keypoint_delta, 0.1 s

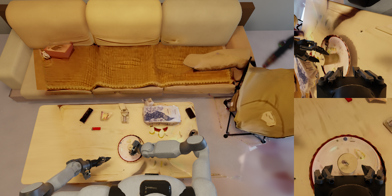R -108 1508 284, -44 87 23, 47 0 88, 75. L -276 1465 190, 65 69 31, -59 72 -37, 24. Camera 1598, 1 90 44, 100 -1 0

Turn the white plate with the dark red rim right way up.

R515460492497499496501499504 L500500500497503499503497502
